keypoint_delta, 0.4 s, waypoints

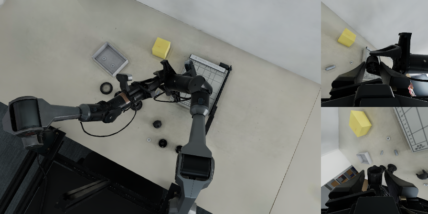R -2 947 291, -59 73 34, 31 59 -75, 51. L -23 942 280, 74 35 58, 60 -73 -33, 36. Camera 1101, 0 98 19, 100 0 0

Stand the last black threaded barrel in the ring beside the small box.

R500486491497491508501501505 L482496489497521490511499485
